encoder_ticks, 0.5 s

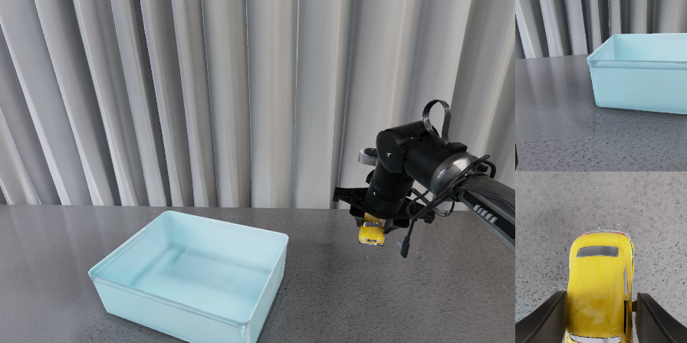R joints 11 116 -115 -11 68 34, 501 -244 160, 49 -10 -87, -34 -94 -9, 43. L joints -8 0 1 2 10 -1, 177 280 124, 99 -9 -8, -9 -99 -4, 99. Camera 7 -24 477, 92 0 -39, 0 -100 -1
2171,3368,735,1924,2819,2435,43,1954,2044,2061,2076,2162,2037,99

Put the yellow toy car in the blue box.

2293,3426,609,2102,2799,2117,0,1954,2044,2061,2076,2162,2037,99
